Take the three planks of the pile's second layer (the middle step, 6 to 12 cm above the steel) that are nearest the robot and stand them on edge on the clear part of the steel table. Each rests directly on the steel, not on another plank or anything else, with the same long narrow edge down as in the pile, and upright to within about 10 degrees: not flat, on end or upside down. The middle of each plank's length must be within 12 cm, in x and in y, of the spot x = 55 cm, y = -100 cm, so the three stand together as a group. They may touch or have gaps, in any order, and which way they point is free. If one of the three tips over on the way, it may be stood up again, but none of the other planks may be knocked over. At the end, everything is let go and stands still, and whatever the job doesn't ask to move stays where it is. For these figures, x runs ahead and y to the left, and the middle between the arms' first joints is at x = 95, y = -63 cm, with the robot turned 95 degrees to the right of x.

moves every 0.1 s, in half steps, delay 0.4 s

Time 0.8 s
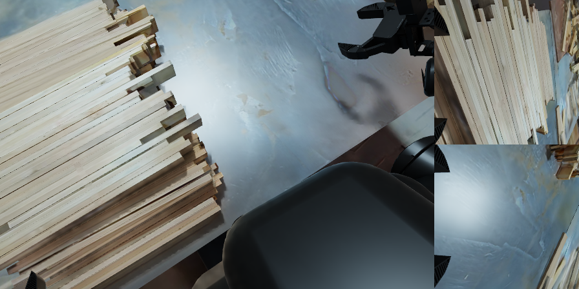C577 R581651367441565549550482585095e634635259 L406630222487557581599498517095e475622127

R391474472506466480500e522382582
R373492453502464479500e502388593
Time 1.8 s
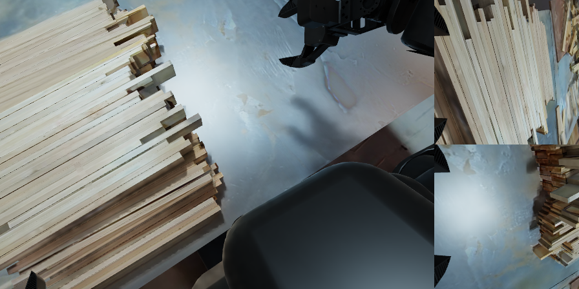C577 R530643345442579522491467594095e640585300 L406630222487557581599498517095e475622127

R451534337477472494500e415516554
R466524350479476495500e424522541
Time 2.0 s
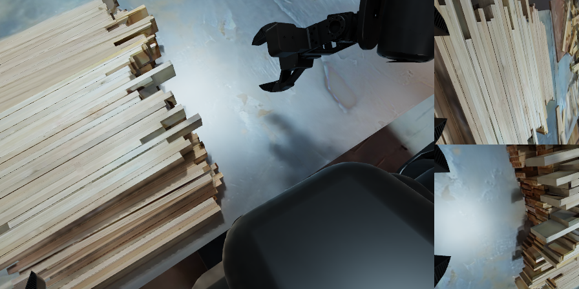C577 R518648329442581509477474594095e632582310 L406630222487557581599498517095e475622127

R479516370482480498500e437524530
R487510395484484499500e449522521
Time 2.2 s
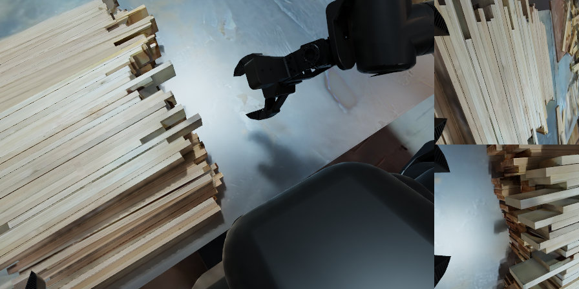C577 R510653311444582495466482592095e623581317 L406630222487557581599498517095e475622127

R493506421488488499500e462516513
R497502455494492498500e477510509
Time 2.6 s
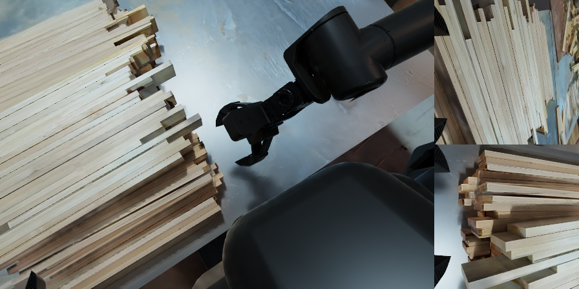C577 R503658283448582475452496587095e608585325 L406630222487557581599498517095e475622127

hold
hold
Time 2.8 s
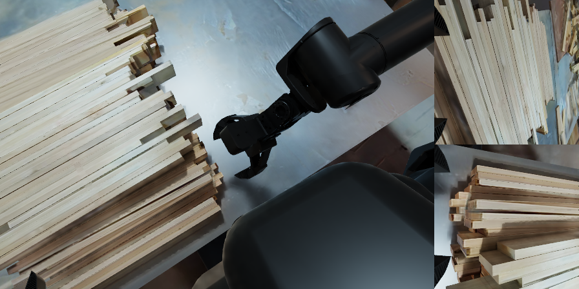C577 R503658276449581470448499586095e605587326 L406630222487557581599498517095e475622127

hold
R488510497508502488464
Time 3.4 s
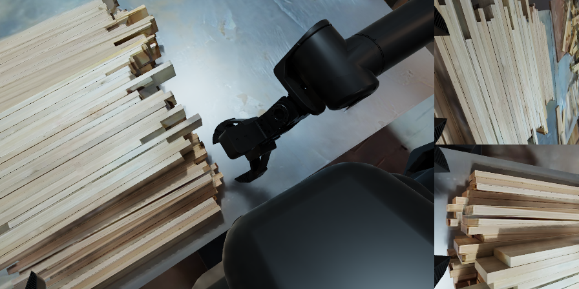C577 R503659274452582470448500585093e600587327 L406630222487557581599498517095e475622127

R484518502504500493500
R488524499504500493500
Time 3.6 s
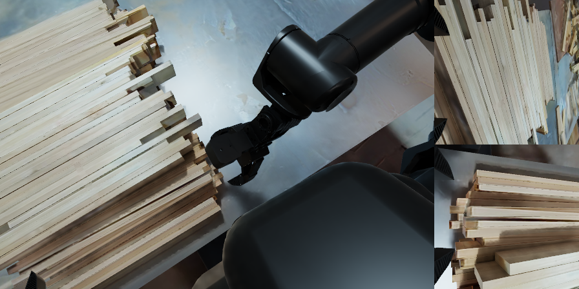C577 R500661273460588475448501586075e588586330 L406630222487557581599498517095e475622127

R488524497504500493500
R493520496
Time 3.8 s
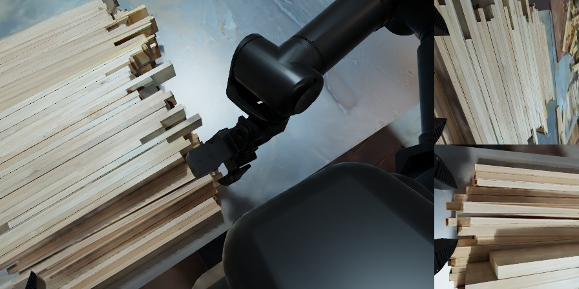C577 R497663272467592480448500586062e575584331 L406630222487557581599498517095e475622127

R497518498
R497516498
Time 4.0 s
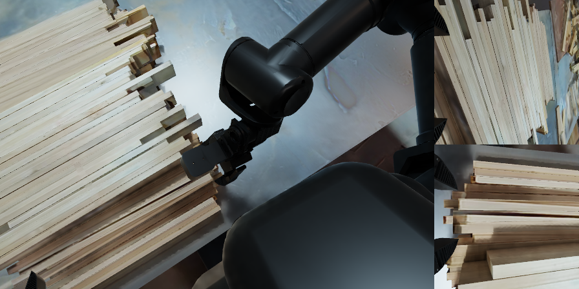C577 R496665273469593481448500586061e571584330 L406630222487557581599498517095e475622127

R496510499
R497510498
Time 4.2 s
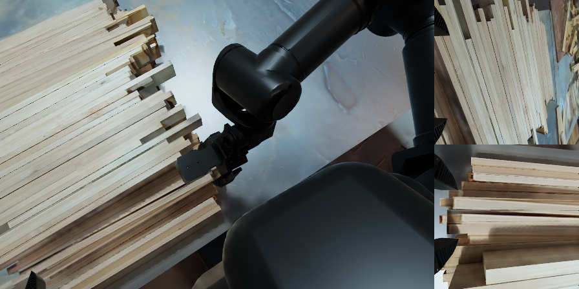C577 R494667272470594482448500585061e568584330 L406630222487557581599498517095e475622127

R498510496
R497508498
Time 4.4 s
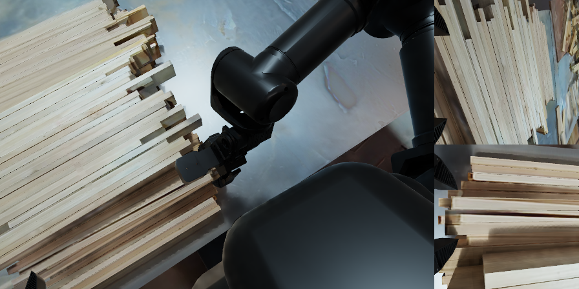C577 R494669272471594482448500585061e567585330 L406630222487557581599498517095e475622127

R497508498
R497510498
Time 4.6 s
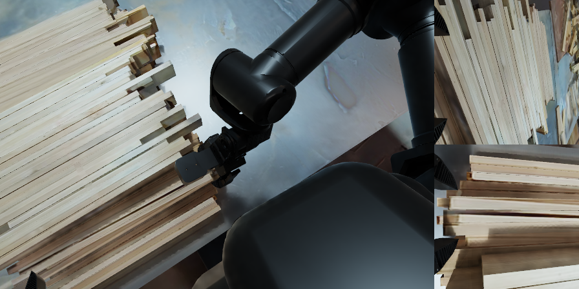C577 R494669272471594482448500585061e567586330 L406630222487557581599498517095e475622127

R497508501
R497504501
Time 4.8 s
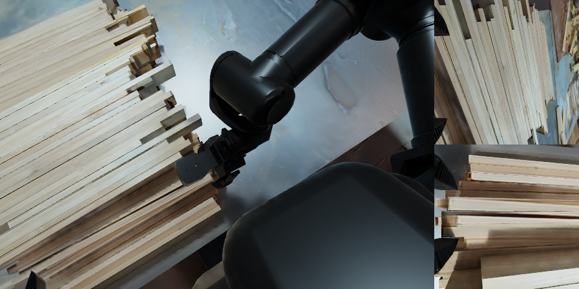C577 R494670271471594482448500585061e566586330 L406630222487557581599498517095e475622127

R496502502
R498500503
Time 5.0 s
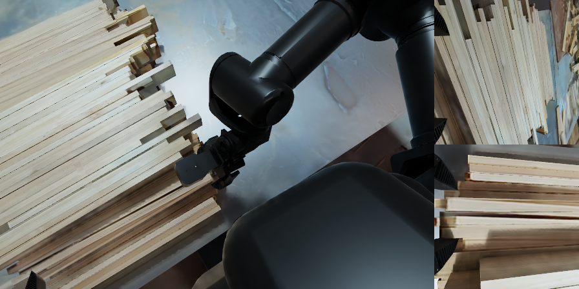C577 R494671271471594482448500585061e566587330 L406630222487557581599498517095e475622127

R498500503
R498500503
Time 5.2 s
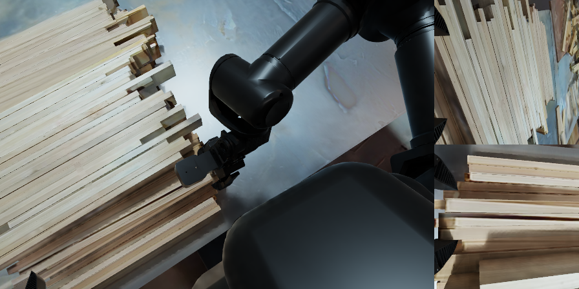C577 R494671270471594482448500585061e566587329 L406630222487557581599498517095e475622127

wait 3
R499500502500500500472
R499500502500500500472
R501500498500500500478
R504500493500500500488
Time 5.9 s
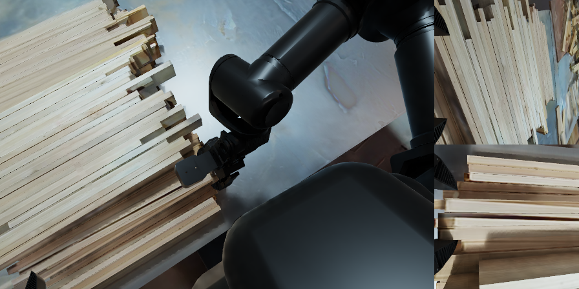C577 R494671270471594482448500585061e566587329 L406630222487557581599498517095e475622127

R503488495500500500488
R502478497498500499488
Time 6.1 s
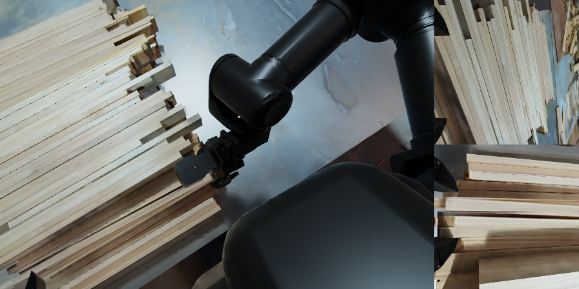C577 R493671271471594483448500586051e566587329 L406630222487557581599498517095e475622127

R499482497
R497490498
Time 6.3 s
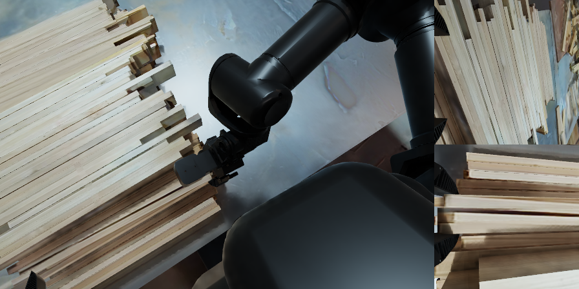C577 R493671271471594483448500586046e566587329 L406630222487557581599498517095e475622127

R498494499
R498494499
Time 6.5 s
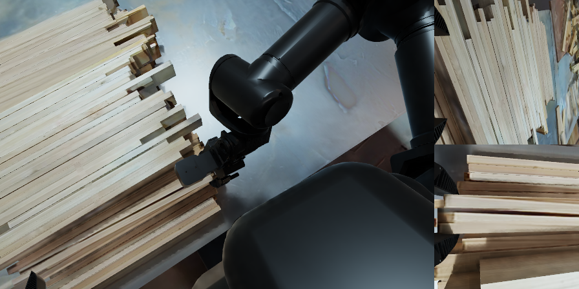C577 R494671271471594483449500586046e566587329 L406630222487557581599498517095e475622127

R497496498
R497496498
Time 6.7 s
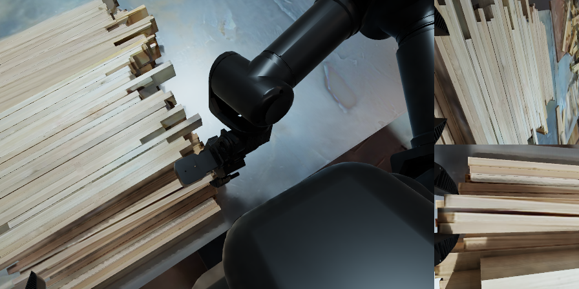C577 R494669271472594482449501586046e566586330 L406630222487557581599498517095e475622127

R498496499
R498496499
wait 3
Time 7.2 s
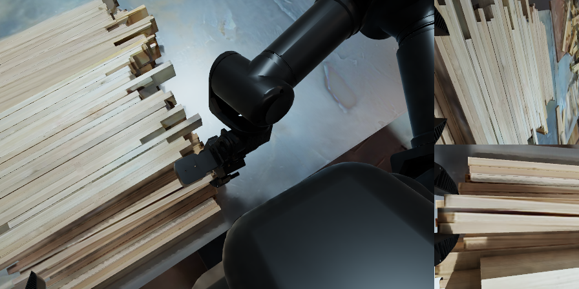C577 R494669271471594482449500586046e566586330 L406630222487557581599498517095e475622127

R513500499e518510502
R546502500496502502490e559532506
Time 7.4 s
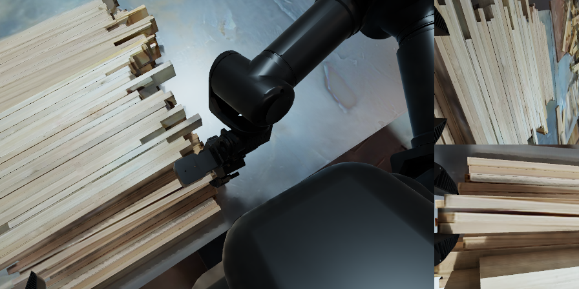C577 R494669271471594482449500586046e566585330 L406630222487557581599498517095e475622127

R589506504493506503490e612554505
R620510508494510501490e644560493
R630510508500512500490e650550478
R618512507504510498490e628534471
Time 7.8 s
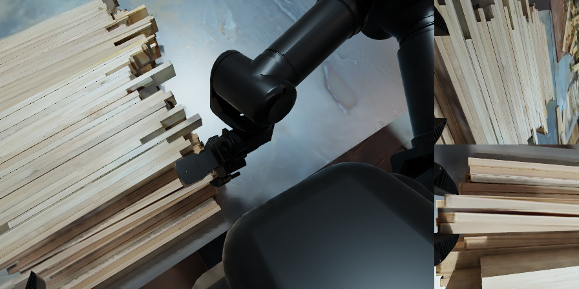C577 R496668271470594482449500586046e569587330 L406630222487557581599498517095e475622127

R580508503505504496490e582518475
R536504500e531506490
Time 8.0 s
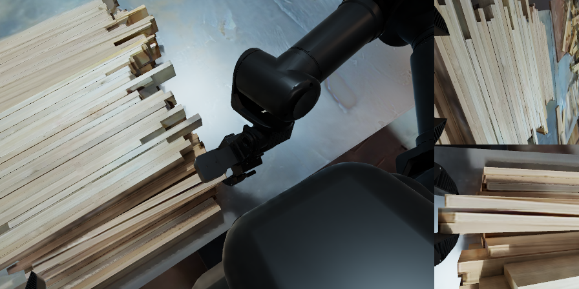C577 R506669272469593481451501587046e581592330 L406630222487557581599498517095e475622127

R509502497
R504504498
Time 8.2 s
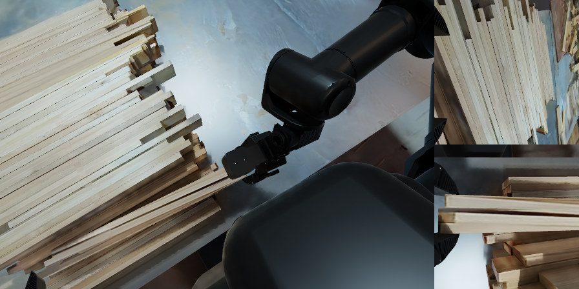C577 R518670273468593483455501589046e595596328 L406630222487557581599498517095e475622127

R504504498
R504504498
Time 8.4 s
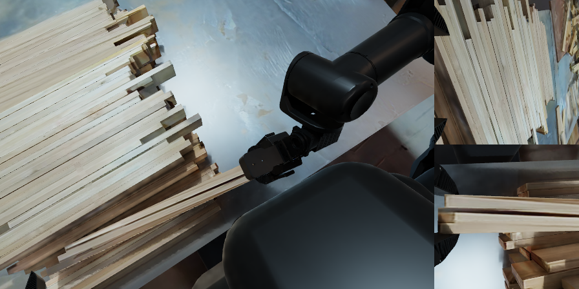C577 R525670274469594486456499590046e602598326 L406630222487557581599498517095e475622127

R504504498
R504502498
